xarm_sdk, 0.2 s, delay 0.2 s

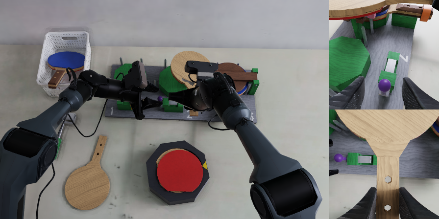R 439 -113 149, 35 16 -92, 3 -99 -16, 24. L 484 -1 96, 20 -80 -56, -97 -23 -1, 45. Camera -2 -50 946, 46 2 -89, 4 -100 0
right.set_servo_cartesian([438.9, -112.9, 149.4, -170.4, -20.6, -1.7])
right.set_gripper_position(205)
left.set_servo_cartesian([484.1, -1.4, 95.7, -178.7, -55.6, -77.9])
left.set_gripper_position(384)

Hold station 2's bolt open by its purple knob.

right.set_servo_cartesian([441.9, -118.1, 132.2, -174.2, -21.3, 0.2])
right.set_gripper_position(0)
left.set_servo_cartesian([485.1, -9.7, 83.5, -179.3, -55.0, -77.4])
left.set_gripper_position(396)
